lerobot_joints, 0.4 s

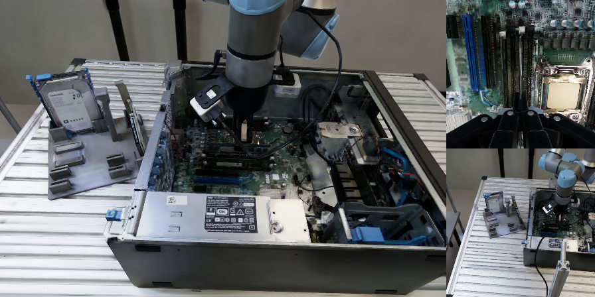R joints 61 -95 138 -133 -90 63, 369 -53 73, 0 1 -100, -100 3 0, 3. Camera 763 -112 477, -69 5 -72, 2 100 5
{"j1.pos": 60.9, "j2.pos": -95.3, "j3.pos": 138.1, "j4.pos": -132.8, "j5.pos": -90.1, "j6.pos": 62.6, "grip.pos": 3}

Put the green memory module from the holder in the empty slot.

{"j1.pos": 60.9, "j2.pos": -94.5, "j3.pos": 138.6, "j4.pos": -134.1, "j5.pos": -90.2, "j6.pos": 62.6, "grip.pos": 1}
